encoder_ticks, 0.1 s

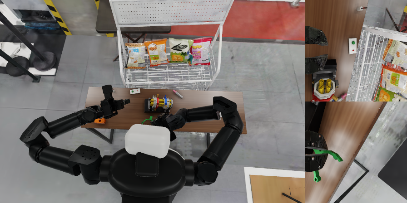R joints 90 -143 -56 -121 61 -11 41, 324 -6 56, 22 36 -91, -59 79 17, 7. L joints -58 76 -76 -134 131 8 50, 424 175 185, 50 -27 -82, 6 -94 35, 20. Camera 4 -26 1327, 35 2 -94, 5 -100 -1
3072,416,1408,676,2738,1922,2510,7,1385,2916,1186,519,3543,2135,2620,20

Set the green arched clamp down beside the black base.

3062,340,1400,710,2720,1896,2550,0,1385,2916,1186,519,3543,2135,2620,20
